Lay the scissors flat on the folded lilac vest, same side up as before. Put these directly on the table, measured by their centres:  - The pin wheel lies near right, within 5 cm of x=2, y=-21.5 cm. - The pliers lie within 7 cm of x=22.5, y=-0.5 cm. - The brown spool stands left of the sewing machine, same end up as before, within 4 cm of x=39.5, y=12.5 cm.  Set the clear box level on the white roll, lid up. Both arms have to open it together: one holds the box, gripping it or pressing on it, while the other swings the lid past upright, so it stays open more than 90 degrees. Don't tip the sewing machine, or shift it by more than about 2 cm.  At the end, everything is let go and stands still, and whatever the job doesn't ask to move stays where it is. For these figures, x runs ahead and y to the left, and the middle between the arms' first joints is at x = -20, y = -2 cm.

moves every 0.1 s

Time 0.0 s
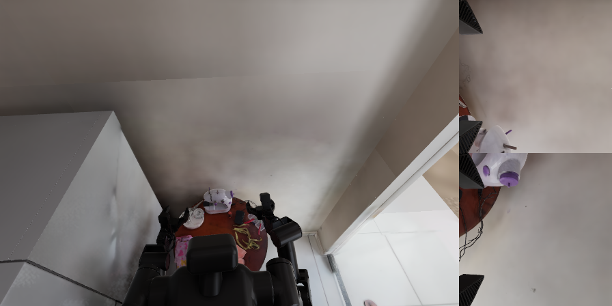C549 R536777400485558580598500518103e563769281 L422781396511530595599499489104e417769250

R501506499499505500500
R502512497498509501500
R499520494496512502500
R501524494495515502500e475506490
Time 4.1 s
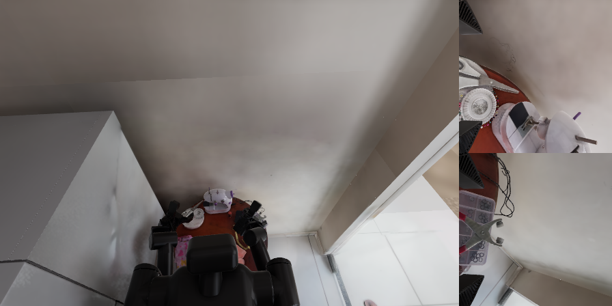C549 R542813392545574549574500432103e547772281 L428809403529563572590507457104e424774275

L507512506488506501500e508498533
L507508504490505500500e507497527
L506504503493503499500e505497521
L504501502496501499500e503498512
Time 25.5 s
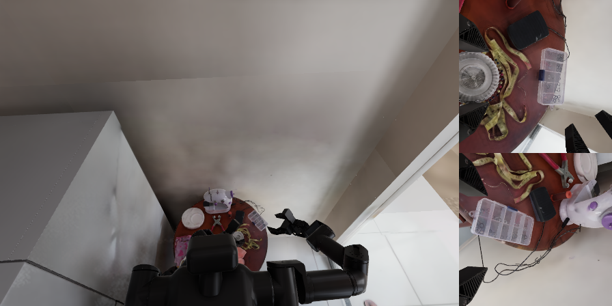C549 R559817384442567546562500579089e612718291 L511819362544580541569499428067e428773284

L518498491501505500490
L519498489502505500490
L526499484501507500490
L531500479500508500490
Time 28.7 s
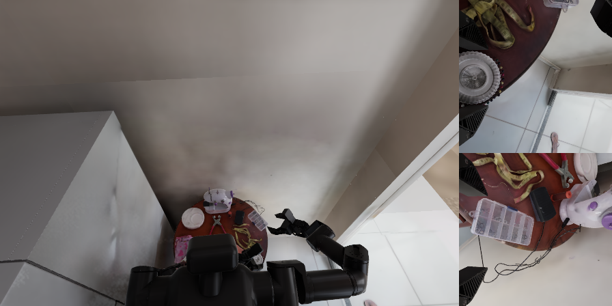C549 R559817383442567546562500579089e612718291 L537836335549583527548500412074e431771292

L502469505501500498500
L503452518503497495500
L499446528504495494500
L500463521503497496500e498497510
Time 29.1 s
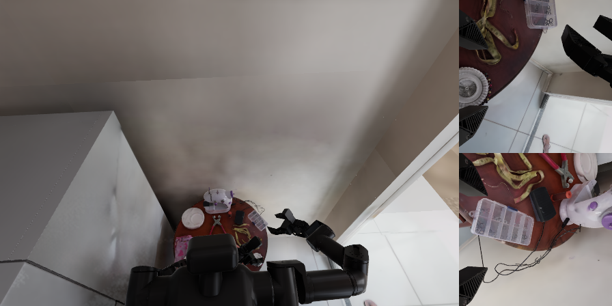C549 R559817383442567546562500579089e612718291 L536821341552580530551500414074e432771293

L502484509501499498500e497498509
L500496505
L500498504
L500498503
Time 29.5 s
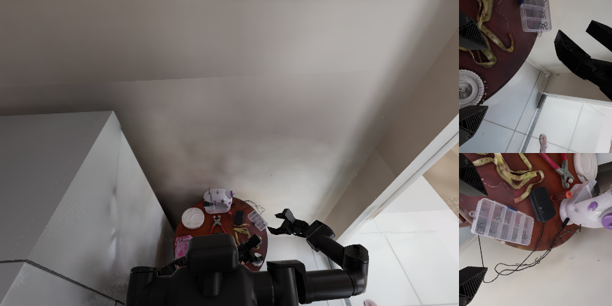C549 R559817383442567546562500579089e612718291 L537819342552580530551500414074e432771295

L501497503
L501497503
L501498502
hold
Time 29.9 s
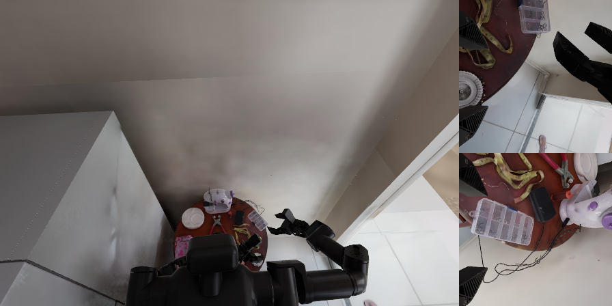C549 R559817383442567546562500579089e612718291 L537819342552580531551500414074e432771295

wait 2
L501498505501498498500e499501497
L501495518501493494500e499502491
L499493533501488490500e500504484
L491493549502483487500e500505477
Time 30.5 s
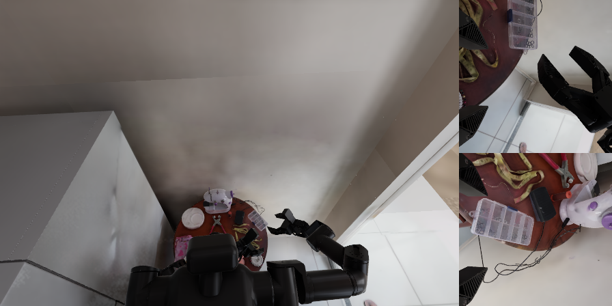C549 R559817383442567546562500579089e612718291 L537815354556572540561496421074e431772291

L479495558503479486500e501506471
L464497562505478486500e501505467
L449502560507479488500e500504464
L436508552509480493500e500503462
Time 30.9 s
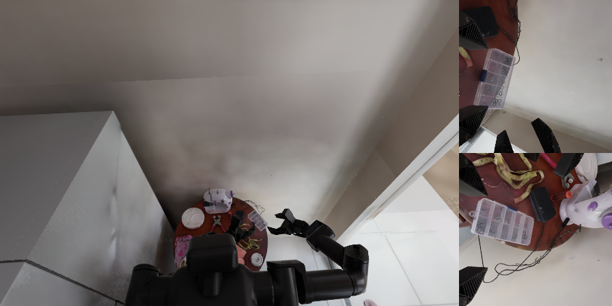C549 R559817383442567546562500579089e612718291 L522811381553555564581491441074e431773279

L431512538510483497500e500501463
L433514523509488500500e500499465
L440516511507491502500e500498470
L454514504505494503500e500498477
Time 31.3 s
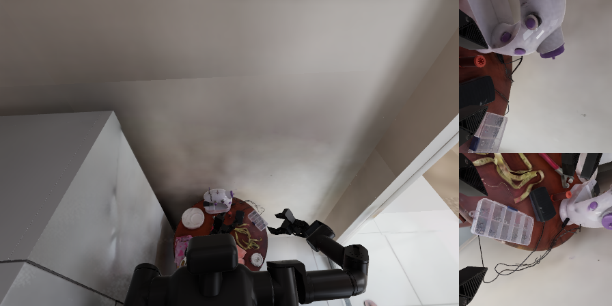C549 R559817383442567546562500579089e612718291 L497813393541544579589498454074e430773267

L474512498502497502500e500498485
L490507497e500499493
L499504498
L501502499
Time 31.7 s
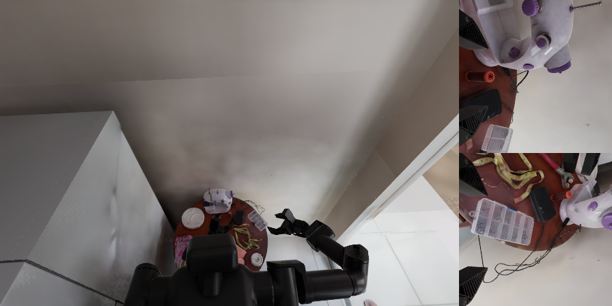C549 R559817383442567546562500579089e612718291 L492816393539544581590500456074e430773264

L501502499
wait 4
L502508506500500500462
L505515513500500500462
L504511510500500501469e489502519
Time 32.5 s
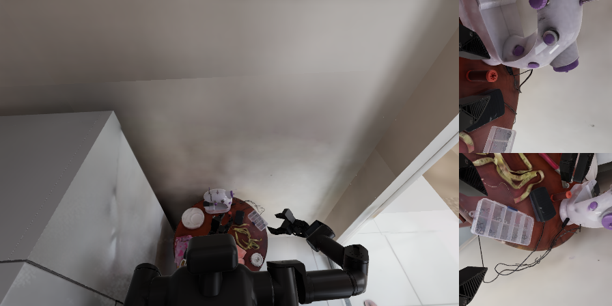C549 R559817383442567546562500579089e612718291 L493820395539544581590499457044e431773267

L504508510500500500487e484502520
L503509511
L502511511
L503508509e490500518
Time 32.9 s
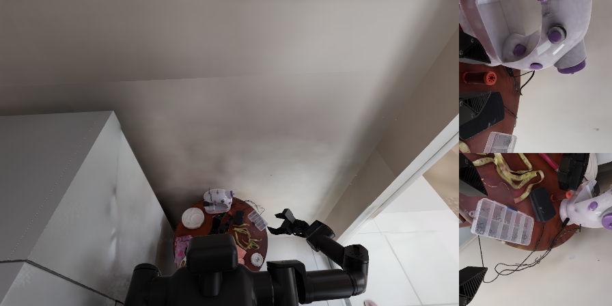C549 R559817383442567546562500579089e612718291 L495823399539544581590499457037e428774274

L504506507e486499518
L501503505
L501502505
L502504504e490499513
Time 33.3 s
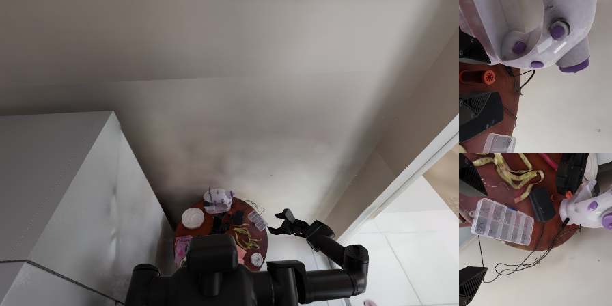C549 R559817383442567546562500579089e612718291 L496825401539544581590499456037e425773279

L502505505e488498516
L501505506
L500503505
L500501502
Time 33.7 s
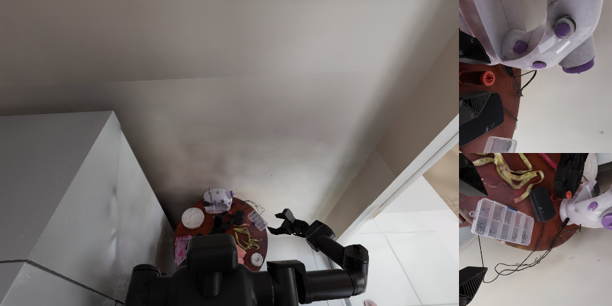C549 R559817383442567546562500579089e612718291 L496827402539544581590500456037e423773283

Le494499505
Le494499505
hold
hold
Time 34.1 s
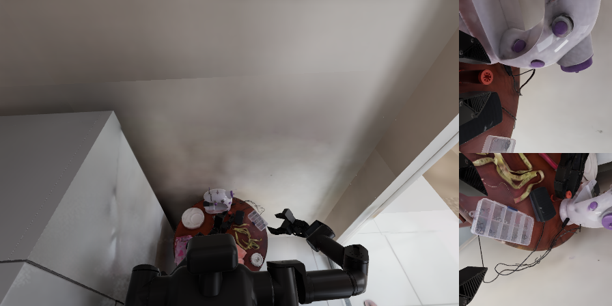C549 R559817383442567546562500579089e612718291 L497826402540544581590500456037e422773284

hold
hold
hold
hold
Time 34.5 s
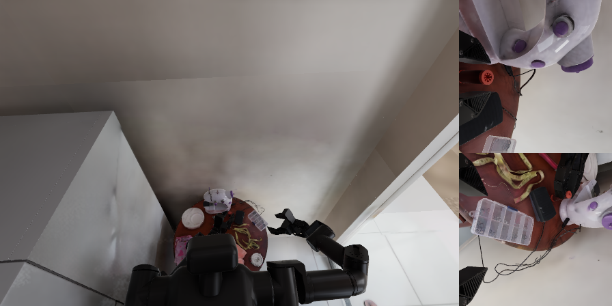C549 R559817383442567546562500579089e612718291 L496826402540544581590500456037e422773284

hold
hold
hold
L500500500501501501463
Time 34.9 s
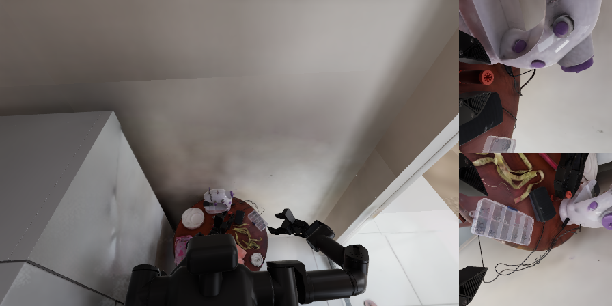C549 R559817383442567546562500579089e612718291 L496826402540544581590500456032e422773284

L500500500501501501463
L500500500500500500473
L501500500500500500482
L501500500500500500482
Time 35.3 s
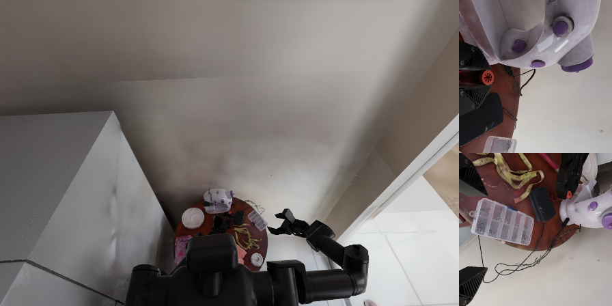C549 R559817383442567546562500579089e612718291 L496826402540544581590501456019e421773284

L501500500500500500482
L500487496500498500490
L500474492500495500490
L488470492501490499490
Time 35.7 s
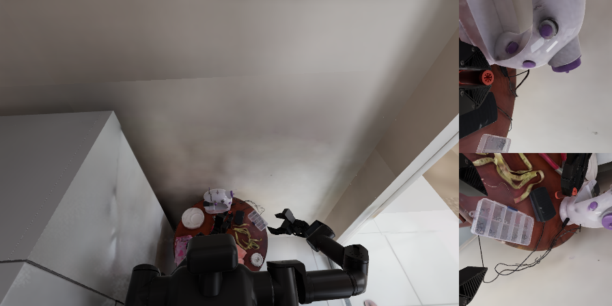C549 R559817383442567546562500579089e612718291 L495820401535544583592501461019e421773282

L474477492500486499490e490500486
L479489494500490500490e488499494
L478494497501492501490
L470496497500489500490
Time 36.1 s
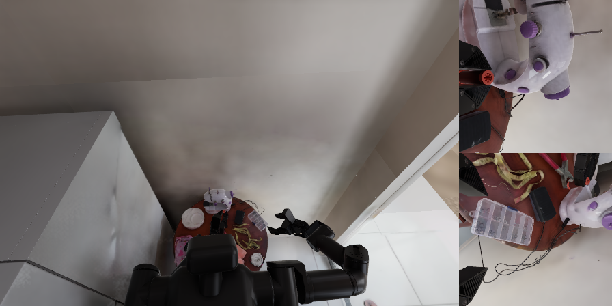C549 R559817383442567546562500579089e612718291 L485816400521544587597501476019e418773278

L466496497500488499490
L465499497500489499490e489498493
L463500498500489500490e486498495
L463500499500489501490
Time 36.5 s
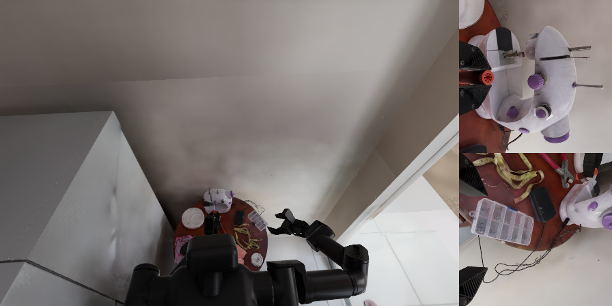C549 R559817383442567546562500579089e612718291 L472816399508544589600501490019e415773274

L464498502500489500490
L463499504500489500490
L463498506501490500490
R495503501500502501500 L467499512501491499490e491498509
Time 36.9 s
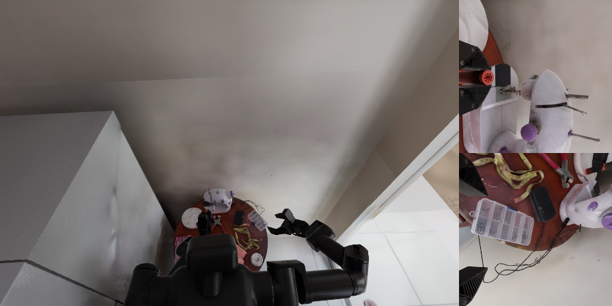C549 R559817384442567546562500578089e612718291 L456815401493544589600501507019e414772273

R490507502501505501500 L468500518500492499490e491498516
R487509501501506501500 L468498523500493501490
R483512498501507502500 L471496527501494501490
R482513500501508503500 L475498529501495500490
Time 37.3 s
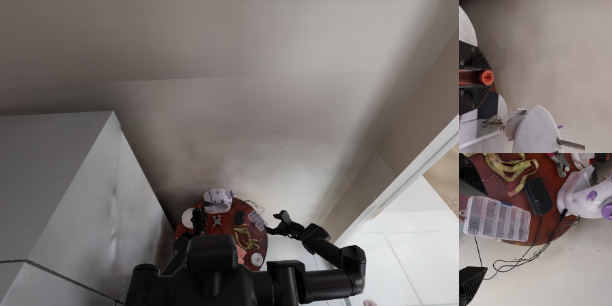C549 R555821385446565554570499571089e611721292 L445816410485544588599501516019e412772279

R479514498501508503500 L478497531501496500490
R482516500501508502500 L481503528500496500490e498496526
R485517499500506502500 L486509522500497500490e497496523
R488516499500504502500 L488511517
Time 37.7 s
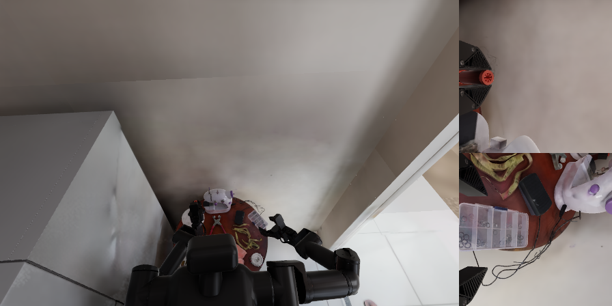C549 R548827386450562560577500564089e609727292 L438819420481544588598501521019e413771288

R493513501501504501500 L491510513501499500490
R495509500 L495506508
R497507499 L499506504
R500507500 L500507502e496497507
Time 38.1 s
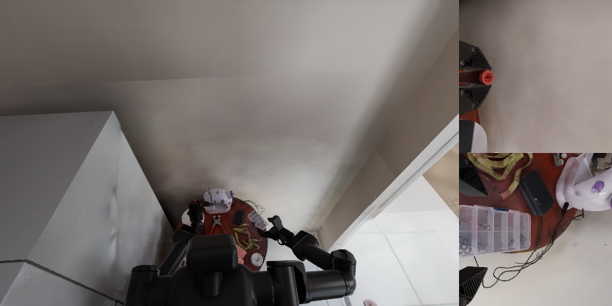C549 R547830386451562562578500562089e607730292 L436822422480544588598501521019e414771290

R500507500 L500508501e494497508
R499506500 L499507501
R498505500 L498506501
R499505500 L500507500
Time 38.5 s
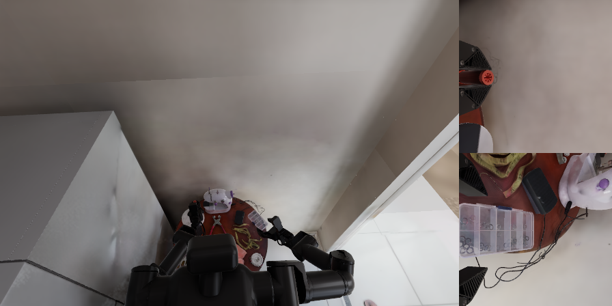C549 R547832387451562562579500562089e606732292 L436825422480544588598501522019e413770292

R499505500 L501506501
R499504500 L502504501
R499502499 Le497498504
Le496498503
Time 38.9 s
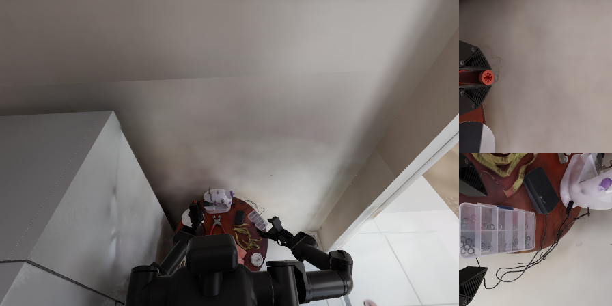C549 R547833387451562562579500562089e605733292 L437826423481544588598500522019e413770293

hold
hold
hold
L499500499499499500514
L499500499499499500513
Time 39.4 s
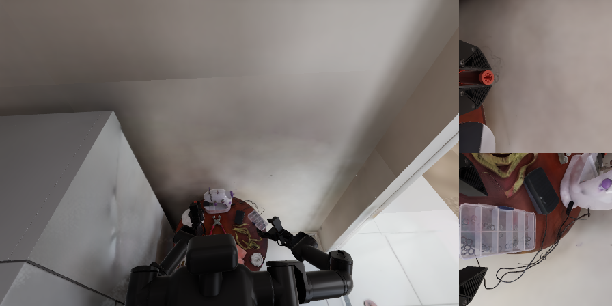C549 R547834387451562562578500562089e605733292 L436827422480544587598501522023e413770293

L500500500500500500511
L500498501501500500505
hold
hold
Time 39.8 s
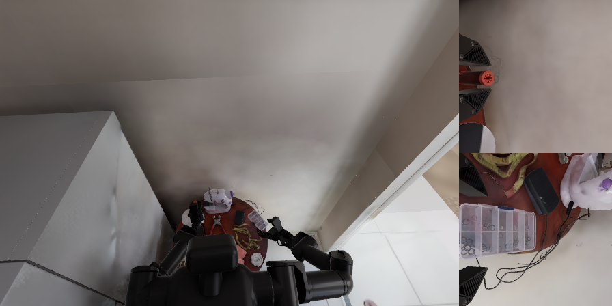C549 R547834387451562562578500562089e605733292 L436826423480544588598501522030e413770293

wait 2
L500485497501496500500
L499470494501491500500
L501460487503486500500
L503460481503483500500
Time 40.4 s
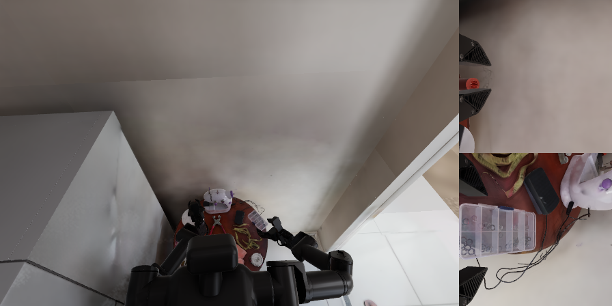C549 R547834387451562562578500562089e605733292 L434815418465541584593502537030e414770292

L506478487501490499500
L505492497501497498500e500500502
Le495499503
hold
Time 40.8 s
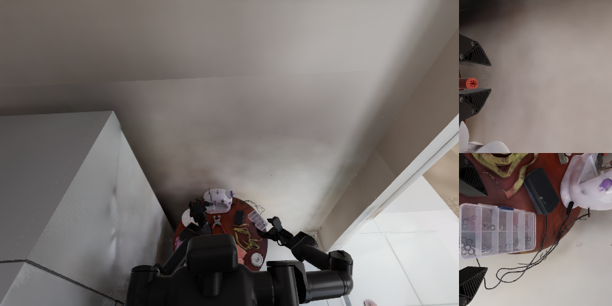C549 R547834387451562562578500562089e605733292 L436811416461541582591500543030e416771291

hold
L501501499500501499500e500500498
L505504497500502497500e501502493
L509507494500504494500e504504485
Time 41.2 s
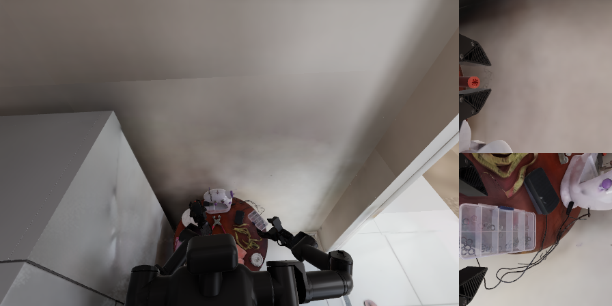C549 R547834387451562562578500562089e605733292 L437812416464542583592498540030e416771289

L513508490501506491500e507505477
L513510485502506489500e509506469
L511511481502506487500e511505463
L507511477502507487500e513503458
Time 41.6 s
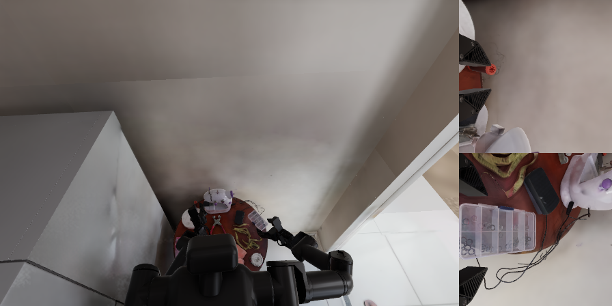C549 R547834387451562562578500562089e605733292 L443814411481543588594482530030e419773277

L501509472502506488500e513501454
L494509467502505489500e514498451
L489506464503505490500e514494450
L483506460503505492500e513491450
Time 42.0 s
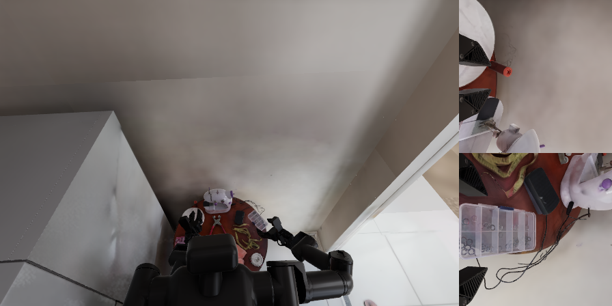C549 R547834386451562562578500562089e605733292 L441816400496541591592467519030e424772259

L480505457502504495500e513488452
L478504456501503497500e513486455
L478503458501503498500e512484460
L480502461501503499500e510484465
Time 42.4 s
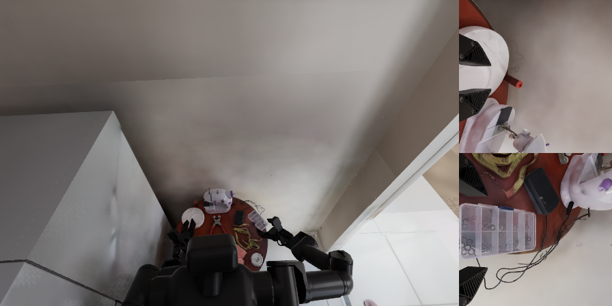C549 R547834386451562562578500562089e605733292 L433816385504538592592463511030e428767243

L483501466500503499500e508486471
L487500474500502500500e506488479
L491500484e504493487
L497499493e502497494
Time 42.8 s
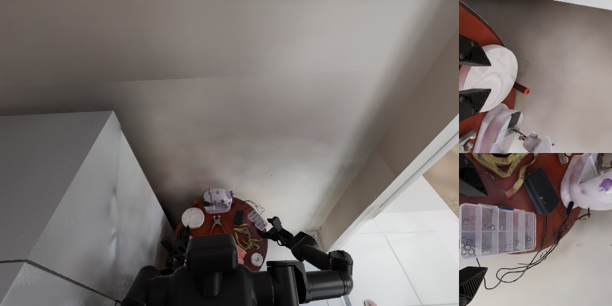C549 R547834386451562562578500562089e605733292 L429817376506538592592463509030e430763235

L499498499
L500497500
L500498500
L500498501
L500498501
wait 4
R500500500500500500460
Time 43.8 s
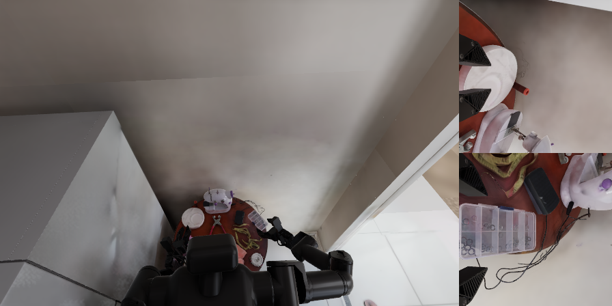C549 R547834386451562562578500562087e605733292 L428817376506538592592462509030e430763235

R500500500500500500460
R500500500500500500460
R500500500500500500460
R500500500500500500460
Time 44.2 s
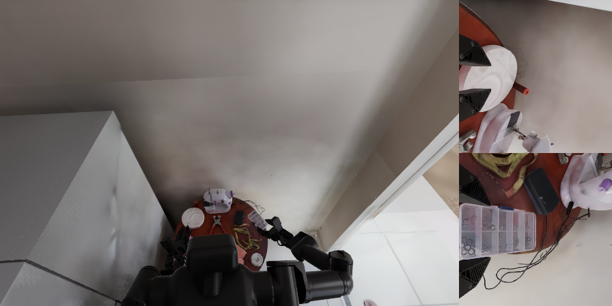C549 R547834386451562562578500562067e606733292 L428816376506538592592462509030e430763235

R500500500500500500460
R499484499
R498468497
R483458495500499500490
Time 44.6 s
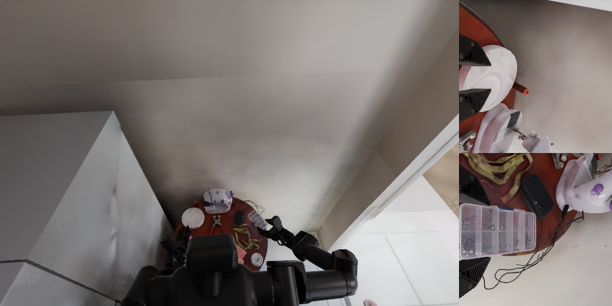C549 R546827384452563561579500562067e608728292 L428816376506538592592462509030e430763235

R469456493501497501490
R459469493502496502490
R463485495501496500490
R461493493500496500490
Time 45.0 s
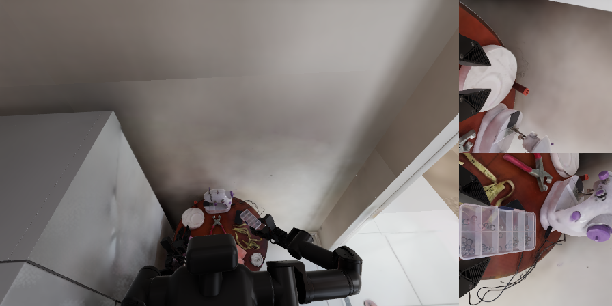C549 R532818381449563559575500566067e610725292 L428816376506538592592462509030e430763235

R472493497
R472495496501497501490
R469496495501497500490
R460494493501496501490
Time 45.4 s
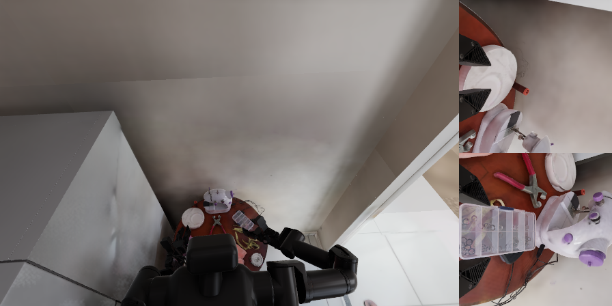C549 R520818379446563557573500569067e607729294 L428816376506538592592462509030e430763235

R472495496
R472496498500498501490e492515502
R468497498500498500490
R459493498501497502490
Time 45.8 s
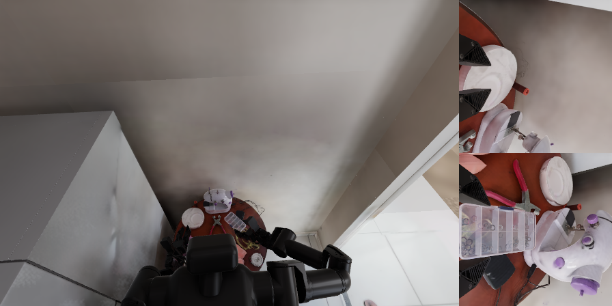C549 R508818377444563554570500571067e604735295 L428816376506538592592462509030e430763235

R472495499
R473495501501498501490
R468497501501498500490
R460495501501497501490
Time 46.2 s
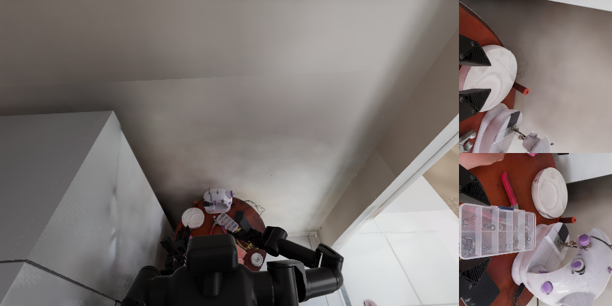C549 R496817377442562553568500573067e598741299 L428816376506538592592462509030e430763235

R472495502
R473497504501498500490
R469500506
R460497506500498501490
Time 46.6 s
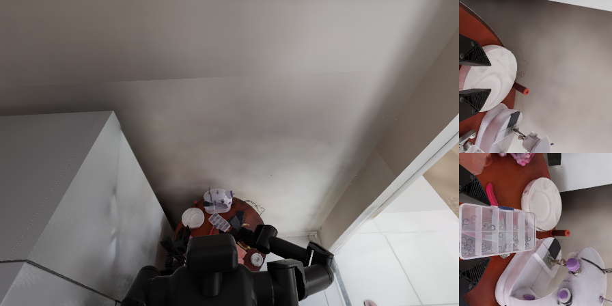C549 R484817378441562551566500575067e591747303 L428816376506538592592462509030e430763235

R473496505
R475497507e480514506
R470500508501499500490e474517508
R461498509
